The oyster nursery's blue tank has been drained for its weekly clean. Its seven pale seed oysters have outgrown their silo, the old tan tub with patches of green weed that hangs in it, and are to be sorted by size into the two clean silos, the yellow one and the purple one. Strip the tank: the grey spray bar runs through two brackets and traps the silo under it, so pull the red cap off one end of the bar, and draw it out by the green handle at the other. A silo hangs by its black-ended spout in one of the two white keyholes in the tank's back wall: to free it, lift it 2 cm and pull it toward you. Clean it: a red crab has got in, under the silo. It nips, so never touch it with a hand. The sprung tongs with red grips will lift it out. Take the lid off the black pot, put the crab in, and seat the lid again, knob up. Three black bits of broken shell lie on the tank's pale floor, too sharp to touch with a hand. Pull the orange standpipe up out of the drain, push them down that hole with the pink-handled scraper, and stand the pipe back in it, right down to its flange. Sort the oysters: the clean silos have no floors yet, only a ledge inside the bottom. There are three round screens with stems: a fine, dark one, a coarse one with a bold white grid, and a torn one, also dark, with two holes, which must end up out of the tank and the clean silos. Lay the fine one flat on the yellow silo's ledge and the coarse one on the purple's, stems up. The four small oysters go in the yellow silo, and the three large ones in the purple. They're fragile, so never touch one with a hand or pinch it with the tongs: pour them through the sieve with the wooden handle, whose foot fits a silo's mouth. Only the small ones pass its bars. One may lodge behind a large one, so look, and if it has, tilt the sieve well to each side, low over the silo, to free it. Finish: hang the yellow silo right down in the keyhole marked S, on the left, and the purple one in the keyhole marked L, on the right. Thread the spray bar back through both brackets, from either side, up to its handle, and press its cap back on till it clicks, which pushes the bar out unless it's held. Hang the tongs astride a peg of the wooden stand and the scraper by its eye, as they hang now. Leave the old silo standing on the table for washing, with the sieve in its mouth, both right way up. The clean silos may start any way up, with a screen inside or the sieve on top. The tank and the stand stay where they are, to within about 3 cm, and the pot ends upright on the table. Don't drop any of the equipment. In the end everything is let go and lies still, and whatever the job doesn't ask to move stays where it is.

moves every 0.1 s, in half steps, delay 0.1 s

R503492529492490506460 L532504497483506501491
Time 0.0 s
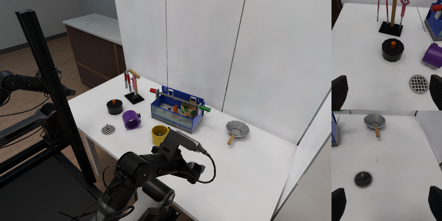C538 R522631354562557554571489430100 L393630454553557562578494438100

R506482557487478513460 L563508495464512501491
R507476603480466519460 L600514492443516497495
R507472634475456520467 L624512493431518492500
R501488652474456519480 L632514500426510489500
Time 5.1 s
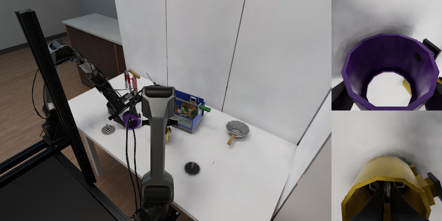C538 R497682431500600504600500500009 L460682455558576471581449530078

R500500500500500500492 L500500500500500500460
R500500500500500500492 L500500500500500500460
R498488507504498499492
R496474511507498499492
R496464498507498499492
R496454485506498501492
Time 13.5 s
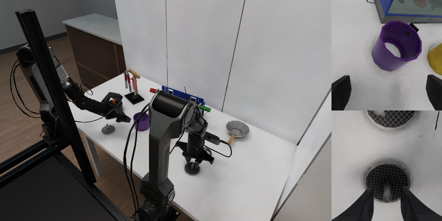C538 R533682388503600504583500444033 L449671450565573520560466428092

L382510483500560570500
L406504492511556566500
L420498501517550564500
L442496502516540551500
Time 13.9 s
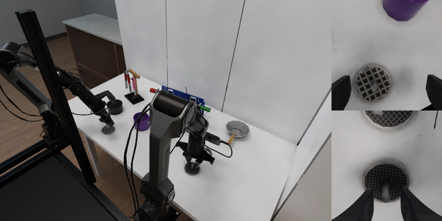C538 R533683388502600503583500444033 L432672448538592505543487410092

L457496502515532540500
L474498500509520524500
L486498499505510512500
L492500496501504507500
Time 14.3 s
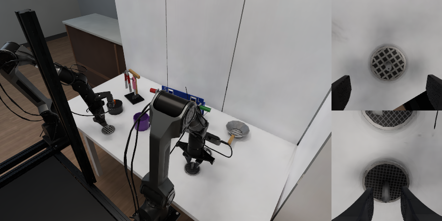C538 R533683388502600503583500444033 L427671448524597507532499405092

L496500495
L496498495
L497498497
hold
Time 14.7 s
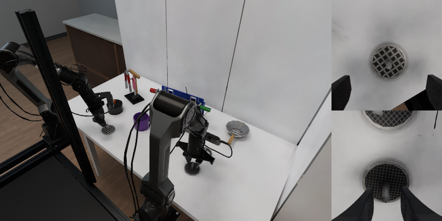C538 R533683388502600503583500444033 L427671448523597507531499405092

hold
hold
hold
hold
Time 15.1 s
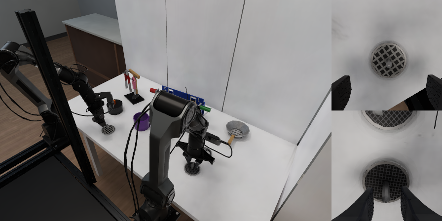C538 R533683388502600503583500444033 L427671448522597507531500405092

R500500500502500499467 L502500499500502500460
R500500500502500499467 L502500499500502500460
R500500500500500500480 L500500500500500500460
R499500498500500500492 L500500500500500500474
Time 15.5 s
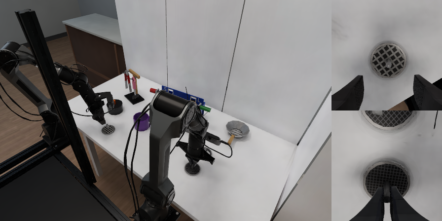C538 R533682388502600503582500443009 L427671448522597507531500405048

R499500498500500500492 L500500500500500500487
R499500498500500500492
hold
hold
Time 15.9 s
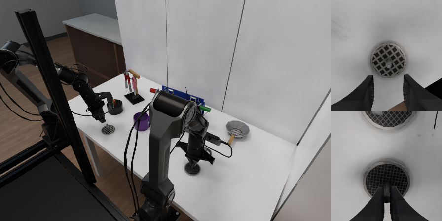C538 R533682388502600503582500443009 L427671448522597507531500405035

hold
R491472505500498500492
R486446511502494499492
R459422544509480498492
R433412579515468496492
R414408603521460493492
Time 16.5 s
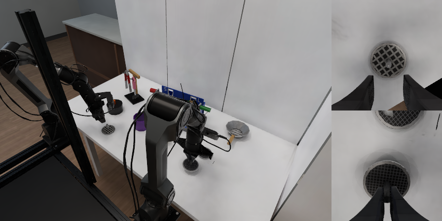C538 R529675391502600504586500449009 L427671448522597507531500405035

R406408609521458493492
R403416612522456495492
R401422613523454494492
R401456613523454494492
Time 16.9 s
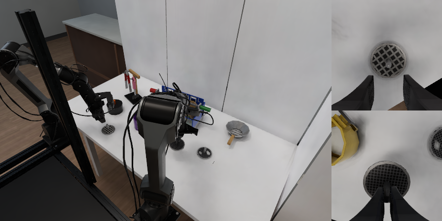C538 R512661410502599517597502476009 L427671448522597507531500405035

R402490614522456492492
R425516591516464494492
R446522573516474494492
R471510547513484497492
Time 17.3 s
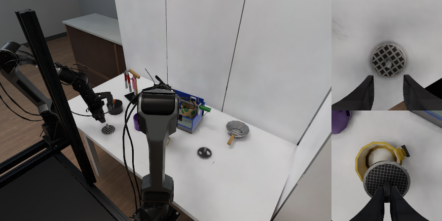C538 R500662422500597523600501495009 L427671448522597507531500405035

R487500531510492497492
R495492522507494496492
R497490518506496498492
R497490518507496499492
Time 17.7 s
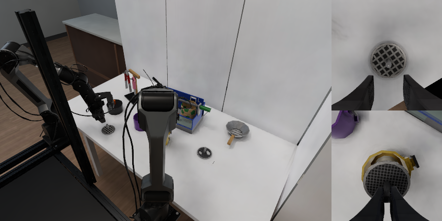C538 R498664425500597525600501498009 L427671448522597507531500405035

R497490515506496498492
R497492513506498498492
R498496510
R499498506
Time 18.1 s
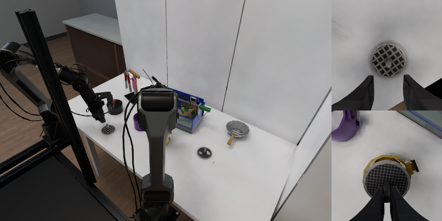C538 R497663427500596527600500500009 L427671448522597507531500405035

hold
hold
hold
R503514500 L508528504496500511500
R505530503 L515556506492500525500
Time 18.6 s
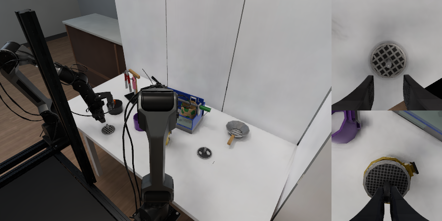C538 R497663428500596528600499500009 L427672448521597507530500405035

R505530496 L519566508490500529500
R504528483 L521564506490498526500
R503532479493500501492 L517538504493498514500
R504536483493500501492 L513518503497496505500
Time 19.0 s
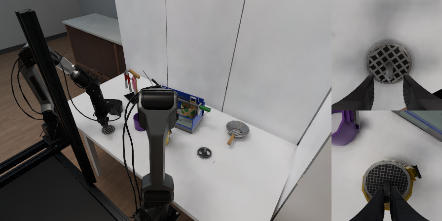C538 R497666428500596529600500500009 L428683449502600501529500404035

R504540492480500501492 L508504501
R503544497469500500492 L507500502
R506544501459500500492 L506500501
R504538502456502500492 L506500501
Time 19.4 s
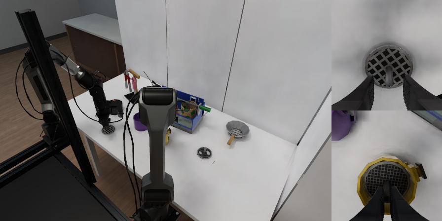C538 R497673429501599517600499501009 L428683449501600501529500404035

R503540495467502501492 L506500501
R504544489477502501492 L504500502
R503540487486502501492
R504534489491502502492
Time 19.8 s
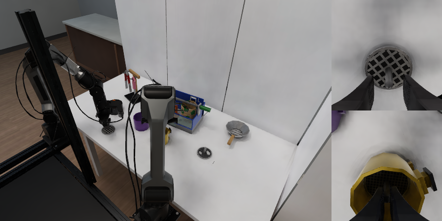C538 R497679429501600504600499501009 L429683449502600500530500405035

R504520492
R503510495
R504506492
R504504492
